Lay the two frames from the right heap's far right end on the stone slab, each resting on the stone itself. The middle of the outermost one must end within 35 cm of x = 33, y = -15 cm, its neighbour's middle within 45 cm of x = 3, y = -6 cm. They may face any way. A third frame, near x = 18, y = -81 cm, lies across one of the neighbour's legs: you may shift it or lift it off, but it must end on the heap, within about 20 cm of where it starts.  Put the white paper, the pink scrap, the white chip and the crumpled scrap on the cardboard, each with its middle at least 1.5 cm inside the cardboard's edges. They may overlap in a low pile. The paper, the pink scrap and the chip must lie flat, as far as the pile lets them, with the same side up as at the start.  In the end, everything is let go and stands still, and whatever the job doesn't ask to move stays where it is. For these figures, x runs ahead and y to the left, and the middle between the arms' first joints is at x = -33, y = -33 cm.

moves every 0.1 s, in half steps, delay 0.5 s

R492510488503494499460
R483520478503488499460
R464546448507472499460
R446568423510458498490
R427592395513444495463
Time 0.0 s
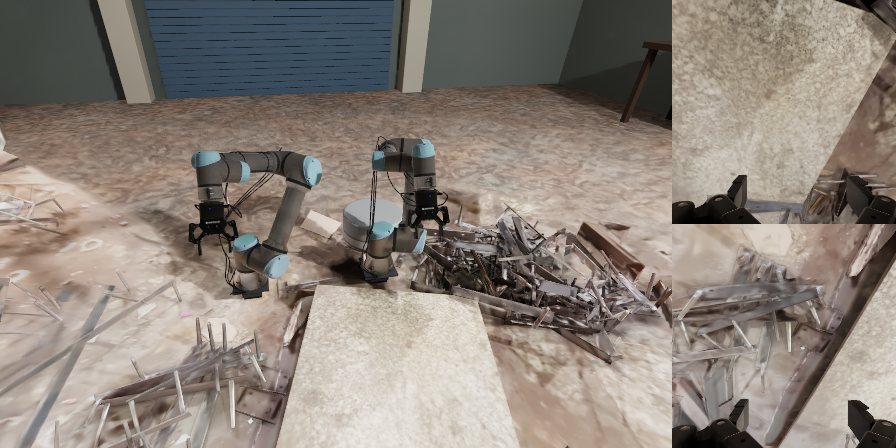C531 R405674490508587451598503521088 L582678521509587452599499517088

R411608376516432494478
R403620364518426494489
R398626357518422494489
R395630353519420497500
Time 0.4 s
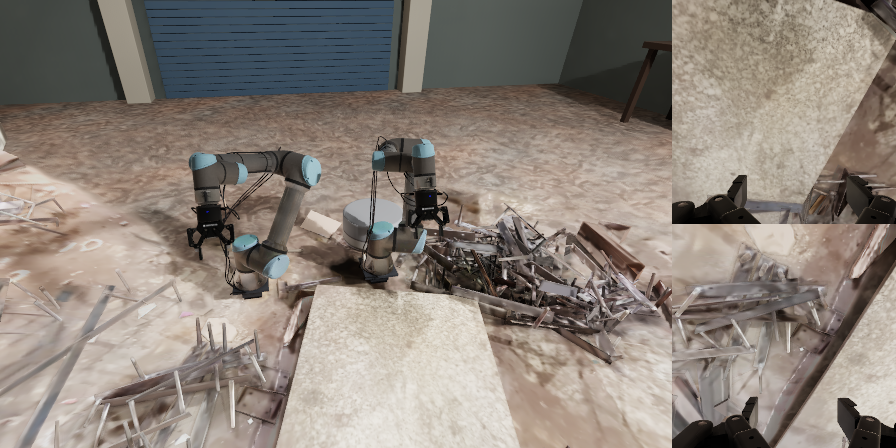C531 R403677488511588453597502526066 L582678521509587452599499517088

R394634351520418498500
R392636350520418500500
R394636351522418500500
R394638351520418504500
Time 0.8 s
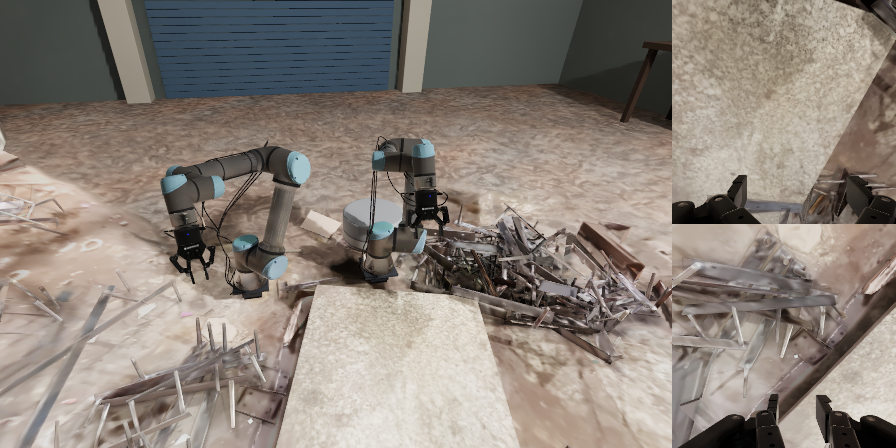C531 R394688474523590463587498550037 L582678521509587452599499517088

R394638351520418504500
R392638350518418508500
R392638350518418508500
R392638350518418510500
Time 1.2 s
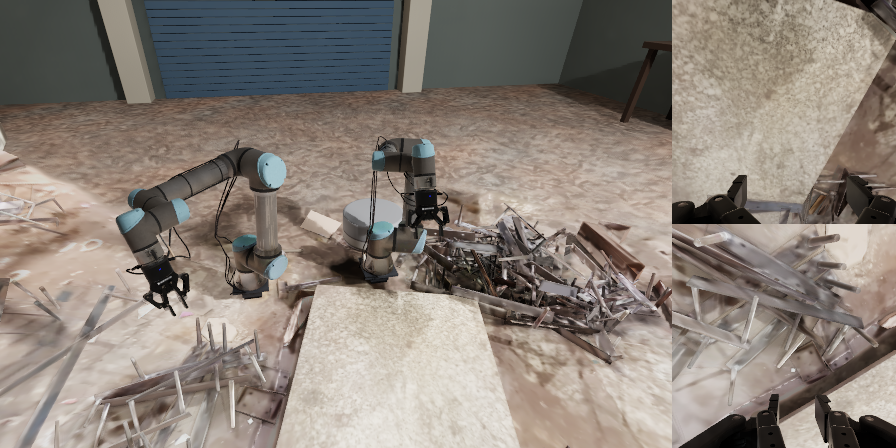C531 R381704456533592481565492575036 L582678521509587452599499517088

R392638350518416510500
R392638350516416513500
R392638350515416515500
R391638352513418516500
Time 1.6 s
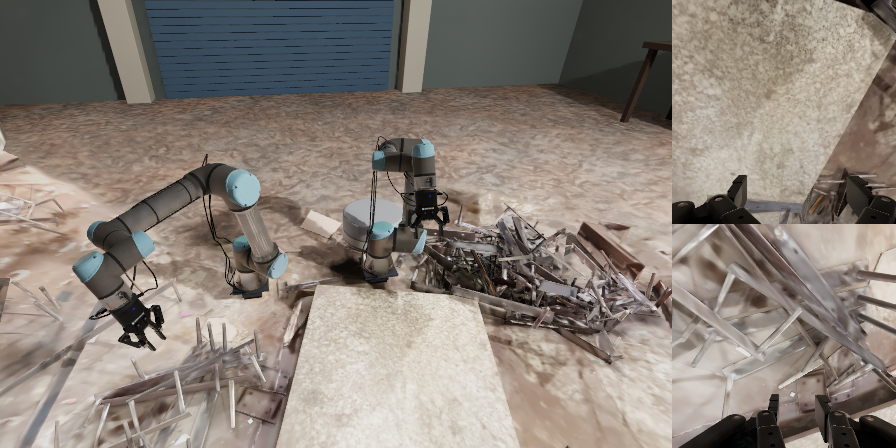C531 R367720438535594500537486592036 L582678521509587452599499517088

R391638352513418516500
R400650371511422515500
R410662390511426515500
R435672438508444512500
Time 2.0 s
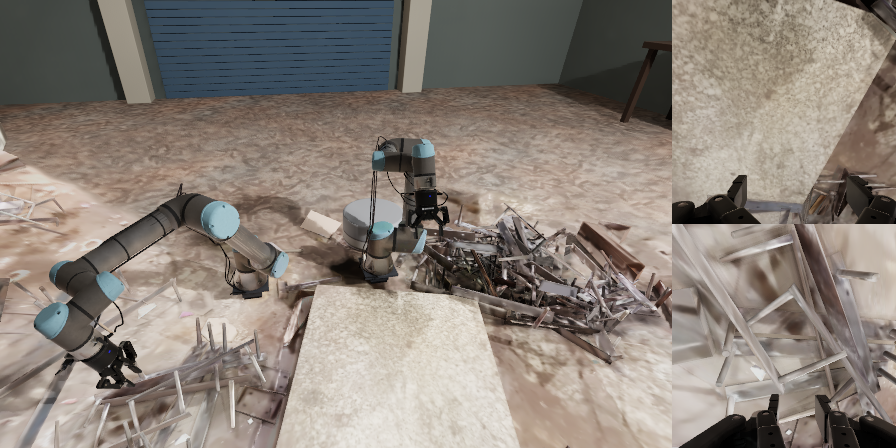C531 R354735420527595518504480598036 L582678521509587452599499517088

R456676475505462509500
R476650501503480503500
R489624515501490503500
R497584516
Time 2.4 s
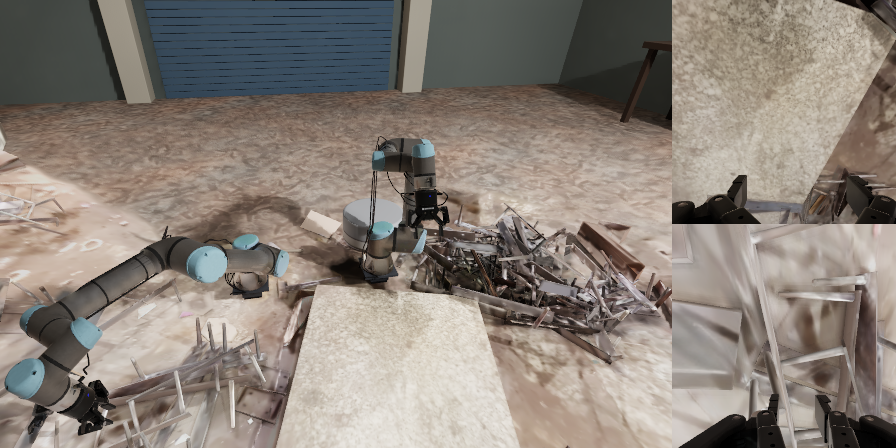C531 R340752402512595530473475593036 L582678521509587452599499517088

R497546512
R497522507
R498510504
hold
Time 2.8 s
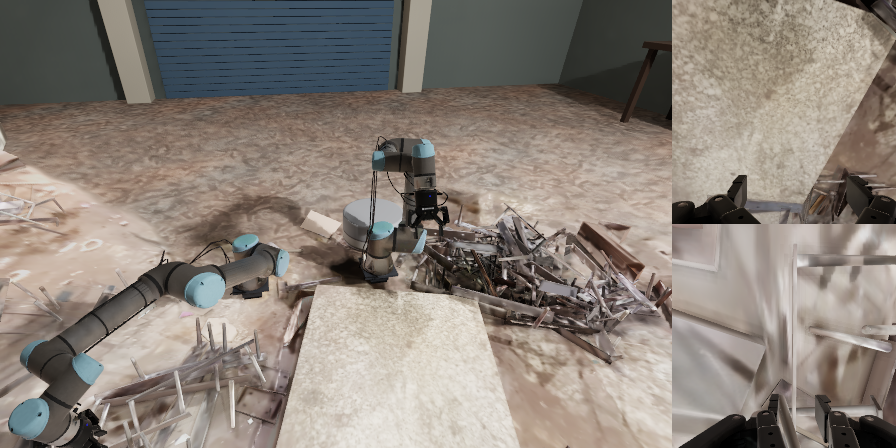C531 R334772397503594533457471586036 L582678521509587452599499517088

hold
hold
hold
hold
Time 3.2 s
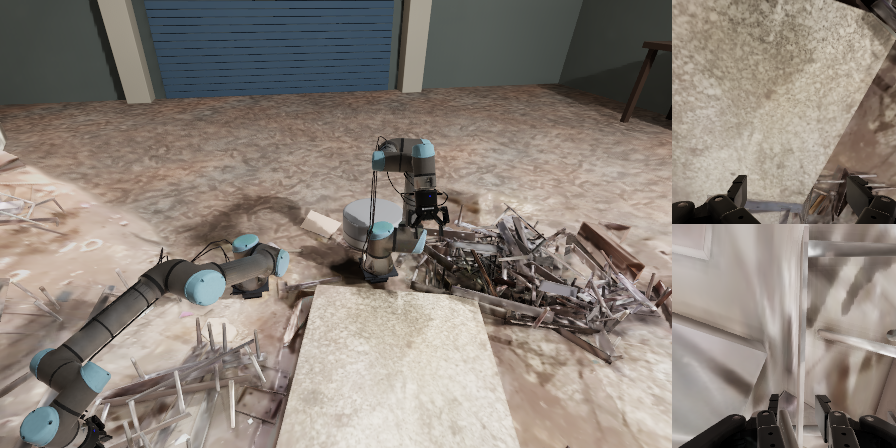C531 R334780398502594534456471585036 L582678521509587452599499517088

hold
hold
hold
R500512511
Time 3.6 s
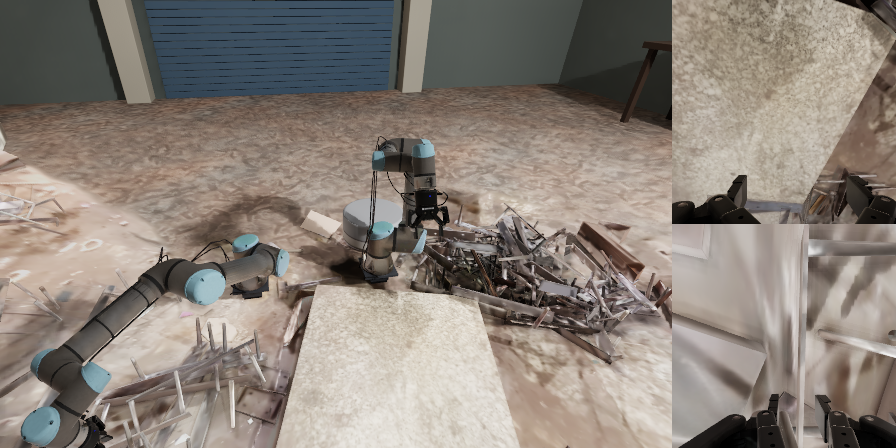C531 R334780398502594533456471585036 L582678521509587452599499517088

R501526522
R502546531
R502562536
R502562531
R502556527
R501540518
R500524511
R500514504500500500464
R501508503500500500464
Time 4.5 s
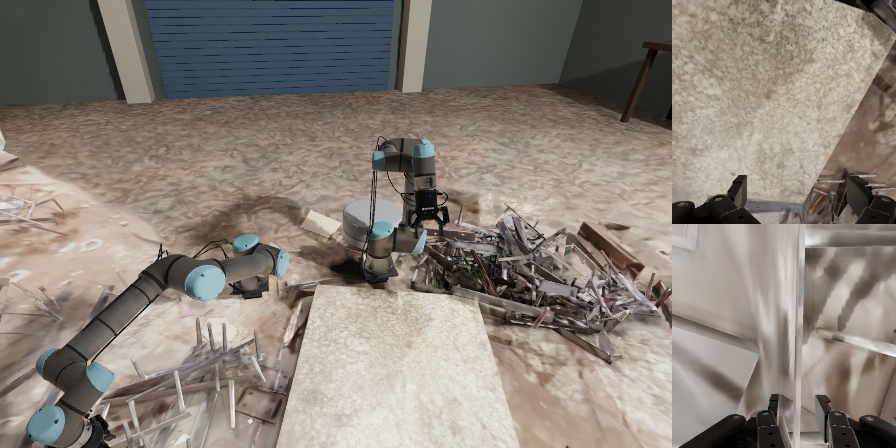C531 R334784401502594533456471585036 L582678521509587452599499517088

R502504501500500500464
hold
R500502500501500498478
R500500500501500498493
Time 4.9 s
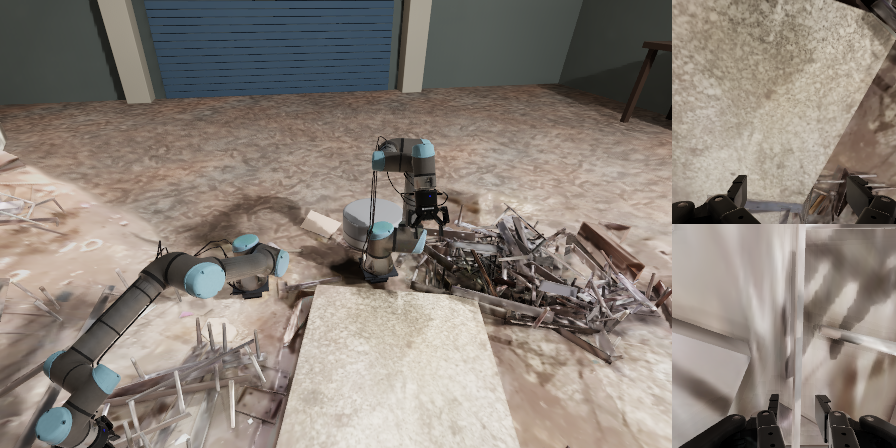C531 R334790404502594533456471585036 L582678521509587452599499517088

R500500500501500498493
R500500500500500500493
hold
hold
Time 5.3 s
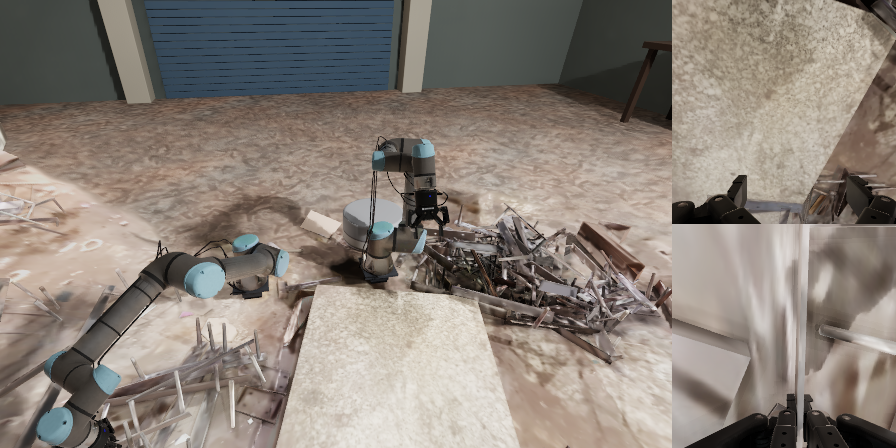C531 R334790404502594533456471585007 L582678521509587452599499517088

hold
hold
R498492506498504495493
R496482509495508491493
